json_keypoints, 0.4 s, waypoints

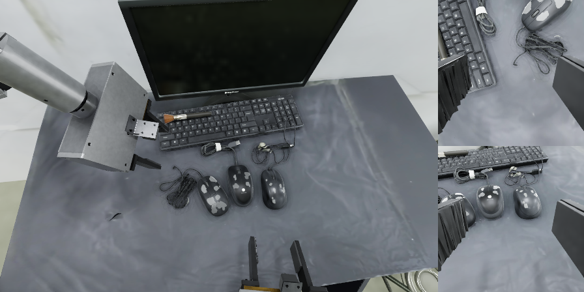R 593 -132 130, 56 65 -52, 76 -65 0, 72. L 515 159 169, 32 -13 -94, -67 -73 -12, 70. Camera 503 -50 555, 28 32 -91, 81 -59 4
{"right": {"points": [525.7, -209.7, 191.7, 557.7, -101.8, 129.7, 627.4, -161.8, 129.5]}, "left": {"points": [477.0, 174.5, 281.3, 484.5, 125.9, 162.9, 545.2, 191.6, 174.1]}}

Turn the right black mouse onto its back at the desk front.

{"right": {"points": [590.3, -194.0, 115.6, 626.1, -79.1, 70.5, 696.5, -138.3, 69.5]}, "left": {"points": [421.9, 121.1, 308.2, 398.1, 62.2, 196.5, 474.8, 112.7, 191.4]}}
